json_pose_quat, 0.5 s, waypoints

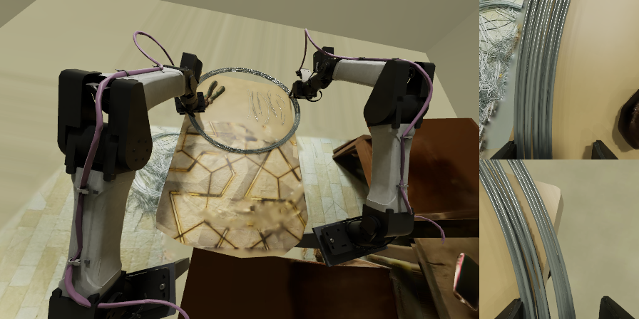R 604 -363 12, 50 7 -86, -4 -99 -10, 40. L 563 119 15, 48 0 -88, 3 -100 1, 40. Camera 60 79 504, 44 -19 -88, -21 -97 11
{"right": {"position": [0.604, -0.363, 0.012], "rotation": [0.044, -0.965, 0.031, -0.258], "gripper": 0.040}, "left": {"position": [0.563, 0.119, 0.015], "rotation": [0.003, 0.969, 0.015, 0.246], "gripper": 0.040}}

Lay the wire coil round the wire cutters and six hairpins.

{"right": {"position": [0.575, -0.354, 0.053], "rotation": [0.032, -0.973, -0.034, -0.224], "gripper": 0.058}, "left": {"position": [0.540, 0.128, 0.060], "rotation": [-0.010, 0.974, 0.036, 0.225], "gripper": 0.058}}
